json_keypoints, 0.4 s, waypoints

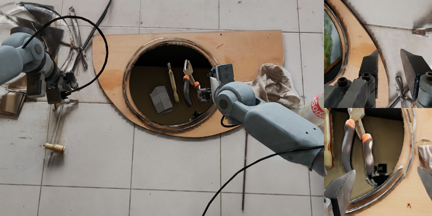R 550 -137 136, 39 9 -92, 25 -97 1, 70. L 500 305 186, 3 -22 -98, -13 97 -22, 24. Camera 135 -1 1331, 27 2 -96, 8 -100 0
{"right": {"points": [503.3, -147.9, 246.4, 538.8, -93.5, 135.8, 561.3, -181.1, 136.9]}, "left": {"points": [497.0, 331.7, 303.3, 497.4, 326.8, 181.3, 503.0, 283.9, 191.1]}}

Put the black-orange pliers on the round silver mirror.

{"right": {"points": [467.8, -178.7, 276.3, 502.5, -122.1, 166.3, 526.1, -211.0, 166.4]}, "left": {"points": [496.8, 331.6, 303.2, 497.2, 327.1, 181.2, 502.8, 283.5, 191.1]}}
